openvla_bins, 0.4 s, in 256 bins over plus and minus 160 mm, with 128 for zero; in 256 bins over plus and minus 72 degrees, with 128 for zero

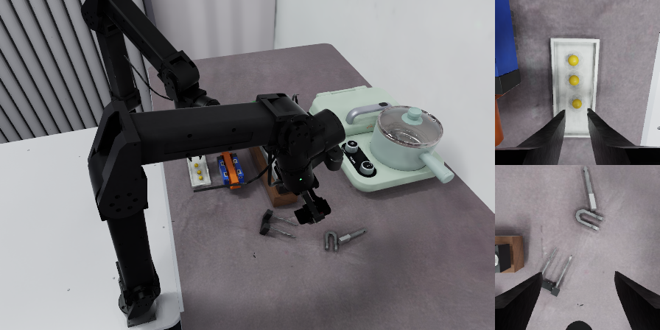R 115 83 686, 26 63 73, 27 68 -68, 73. L -144 -25 927, 3 75 66, -96 20 -18, 23. Camera 687, -1 -70 -71

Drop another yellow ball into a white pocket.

128 128 128 128 128 128 208 128 138 138 128 128 128 69
